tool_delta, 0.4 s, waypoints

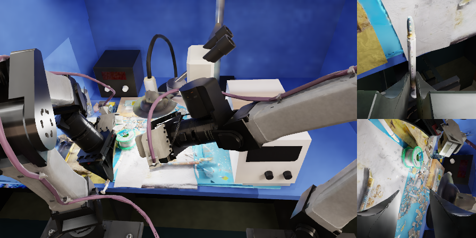R -74 425 454, -84 45 30, -25 -81 52, 41. L -201 518 411, 37 93 7, 91 -35 -24, 8. Camera 557, -3 63 77, 100 4 0

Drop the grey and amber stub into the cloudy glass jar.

R500500500500500500499 L532491467492505571492
